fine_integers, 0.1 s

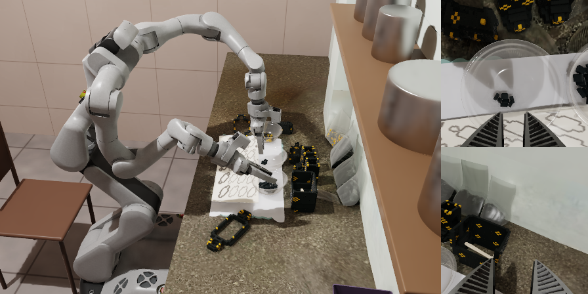R 575 -198 211, 84 13 -53, 28 -93 22, 49. L 538 155 89, 11 -2 -99, -6 -100 1, 28. Camera 532 -1551 1262, -9 82 -56, 99 10 0
57526,-19799,21102,26412,5547,14951,4867,53773,15471,8874,31234,-968,1735,2751

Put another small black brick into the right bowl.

57531,-19783,21114,26408,5565,14967,4970,53887,15455,8868,31215,-836,1706,2861
